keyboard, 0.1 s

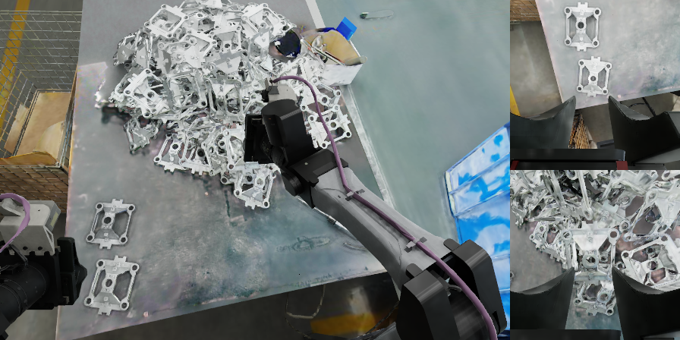R 3 608 369, -35 57 75, 93 27 23, 52. L -319 551 80, -3 80 60, 100 4 0, 46. Camera 763, 0 90 44, 100 0 0

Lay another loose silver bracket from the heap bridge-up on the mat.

L> d1 r6 q1
